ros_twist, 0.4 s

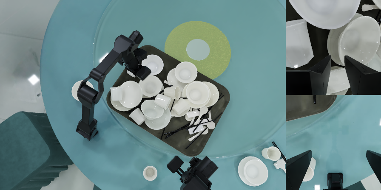R 189 -230 138, 8 0 -100, 0 -100 0, 82. L 372 248 91, 3 -41 -91, 2 -91 41, 20. Camera 131 -35 1147, 17 18 -97, 71 -70 -1

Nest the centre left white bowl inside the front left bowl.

right_twist: {linear: {x: 0.001, y: 0.000, z: 0.001}, angular: {x: 0.00, y: 0.00, z: 0.00}}
right_gripper: {position: 0.082}
left_twist: {linear: {x: 0.000, y: -0.006, z: -0.003}, angular: {x: 0.00, y: 0.03, z: 0.02}}
left_gripper: {position: 0.020}
